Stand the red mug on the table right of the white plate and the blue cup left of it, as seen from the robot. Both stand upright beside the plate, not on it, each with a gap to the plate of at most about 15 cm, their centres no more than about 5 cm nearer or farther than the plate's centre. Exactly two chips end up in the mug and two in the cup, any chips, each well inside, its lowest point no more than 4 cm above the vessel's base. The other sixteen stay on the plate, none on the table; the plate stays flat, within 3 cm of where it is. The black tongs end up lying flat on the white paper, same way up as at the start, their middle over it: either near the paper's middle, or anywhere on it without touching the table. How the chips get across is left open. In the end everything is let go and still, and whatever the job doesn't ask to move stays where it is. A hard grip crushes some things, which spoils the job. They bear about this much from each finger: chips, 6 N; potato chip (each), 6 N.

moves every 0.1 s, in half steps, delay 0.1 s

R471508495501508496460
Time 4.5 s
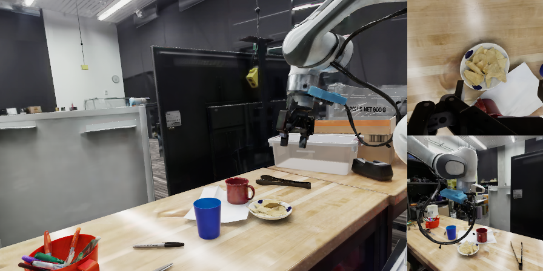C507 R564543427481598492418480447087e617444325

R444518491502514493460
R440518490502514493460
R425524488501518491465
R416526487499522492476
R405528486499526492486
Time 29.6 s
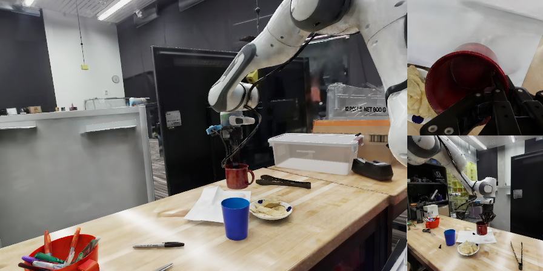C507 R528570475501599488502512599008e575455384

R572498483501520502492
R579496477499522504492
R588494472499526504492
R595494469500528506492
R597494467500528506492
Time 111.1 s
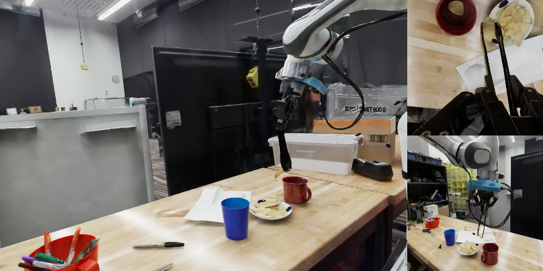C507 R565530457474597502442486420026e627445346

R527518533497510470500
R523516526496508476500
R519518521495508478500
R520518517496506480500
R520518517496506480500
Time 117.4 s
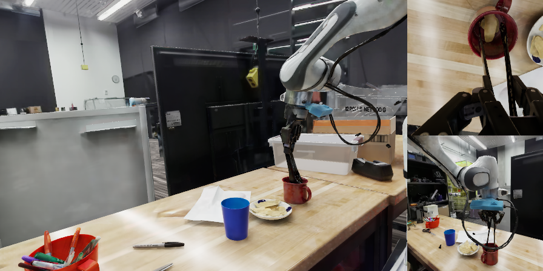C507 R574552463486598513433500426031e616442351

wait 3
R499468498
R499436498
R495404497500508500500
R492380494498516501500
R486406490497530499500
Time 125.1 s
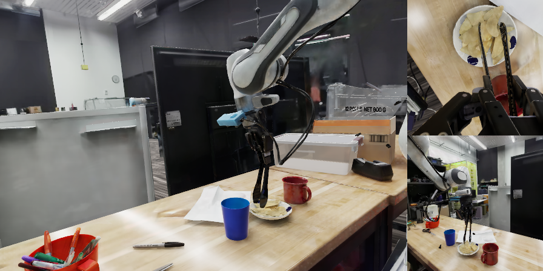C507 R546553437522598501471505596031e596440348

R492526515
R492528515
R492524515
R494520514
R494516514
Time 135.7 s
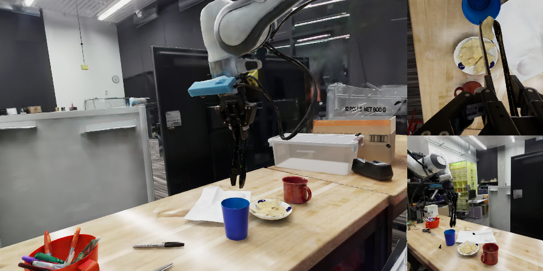C507 R523528417518596520429498570026e606440333

R485502467511472494500
R493500477511476496500
R495500485511480496500
R497500490510482497500
R498502492510484499500
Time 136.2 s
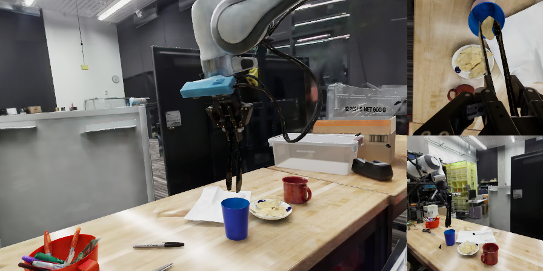C507 R519528410517596523422499562026e607440331

R498502494510484499500
R498502494510484499500
R498502494510484499500
R499502496510486499500
R503502501510488499500
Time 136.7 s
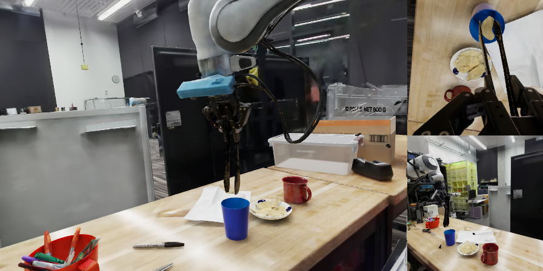C507 R517528407517595525419499558026e608441331

R504502507508490499500
R507502510509492501500
R508502512509492501500
R508502512509492501500
R508502512509492501500
R507502510506494500500
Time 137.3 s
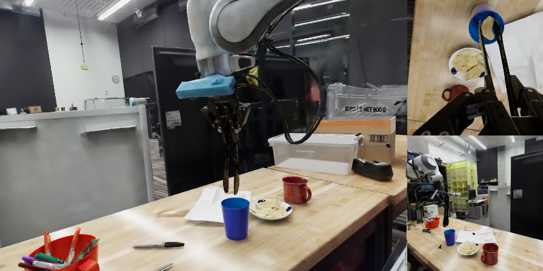C507 R516528407516595527417498556026e608441330

R506502506504496501500
R503500503
hold
hold
hold
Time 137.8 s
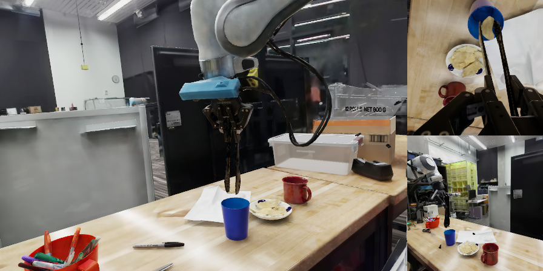C507 R517528407515594530416497554026e610441329

hold
R504520507
R508540512
R508564512
R507578510
R502586508
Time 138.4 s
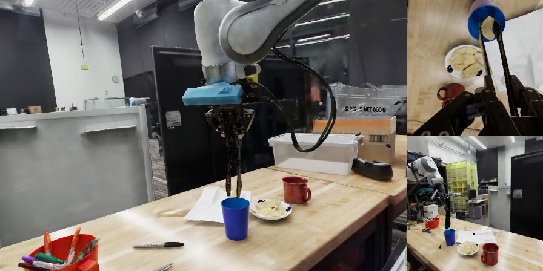C507 R518534408515594530415496553026e609441330

R500584506
R498562507
R498554507502506499500
R498546507502506499500
R497544505502506499500
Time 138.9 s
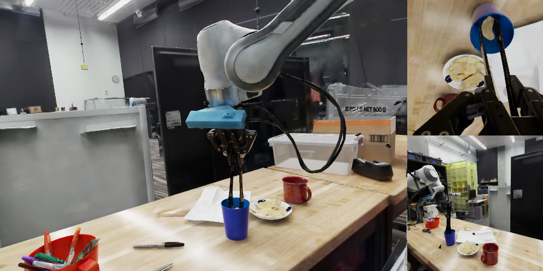C507 R519546408514594530414497552026e606440333

R497542505502508499500
R497530505502508499500
R496526506502508499500
R496524506502506499500
R496524506502506499500
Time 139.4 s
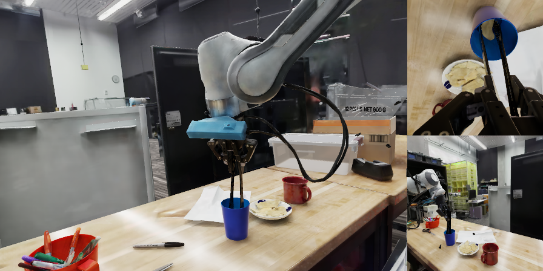C507 R519551408515594529415497552026e604440334

R497526505502506499500
R497528505502508499500
R497524505502508499500
R497518505502508499500
R497512505502506499500
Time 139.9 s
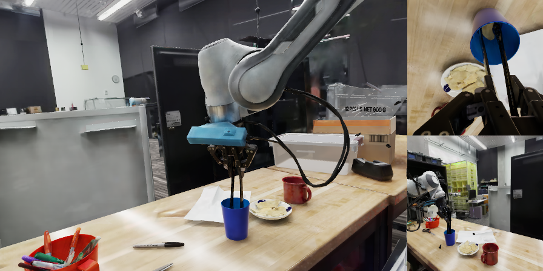C507 R519554408515594529415497552026e602440335

R497508505502506499500
R497506505502506499500
R497506505502506499505
R497504503500504500505
R497502503
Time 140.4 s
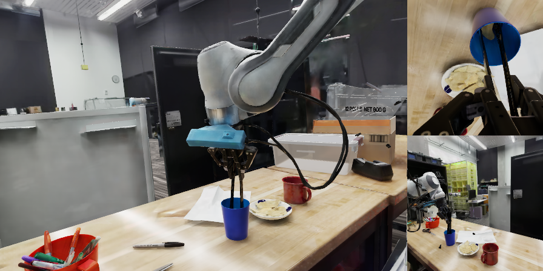C507 R519555409515594530416497554029e601440335

R497498503
R496496501
R496496501
hold
hold
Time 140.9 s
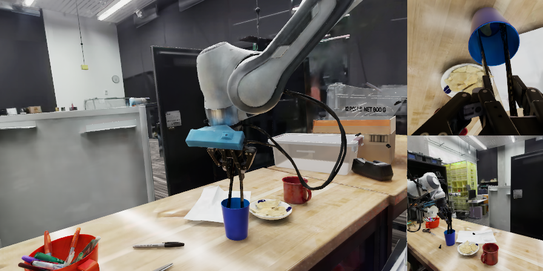C507 R518555409515594530416497554031e600440336

hold
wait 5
R501470497
R501440497
R503398497
R504364492
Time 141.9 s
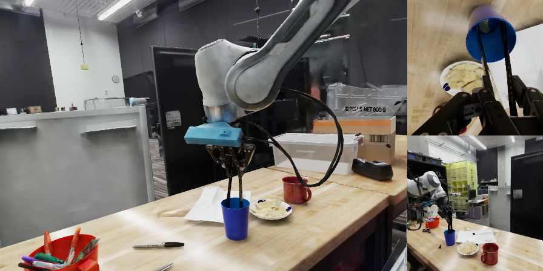C507 R518551411516594530417497555031e602440334

R510362493499488503495
R517374493500478506495
R531420498501466508495
R542460506499456511500
R549490509499450511500
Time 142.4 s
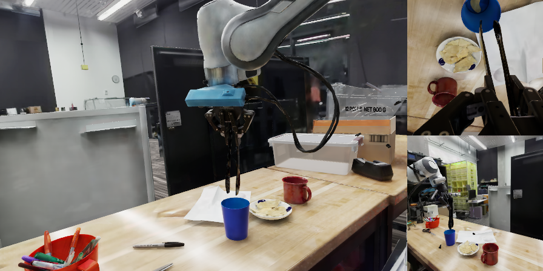C507 R520530414511593534411494545026e611442328

R546506513500446515500
R544510513503444516500
R542508514505444515500
R543506516507442517500
R541504516509442516500
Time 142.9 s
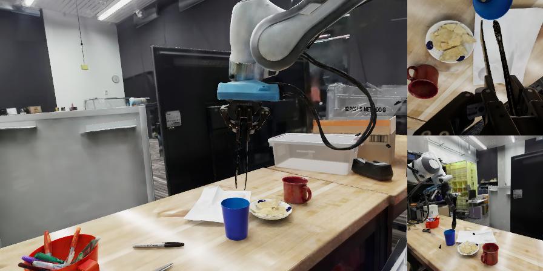C507 R527530420494593535402488516025e623445324

R538508515509442516500
R536512514509442516500
R531520511509440516506
R526526510507440517506
R522534510507440517505
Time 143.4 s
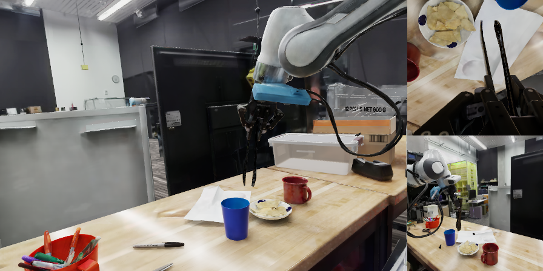C507 R535531427478591534403482487029e633450324

R518540511508440518500
R514542512510440518500
R512544511510440518500
R510542512510442518500
R507542510508442518500
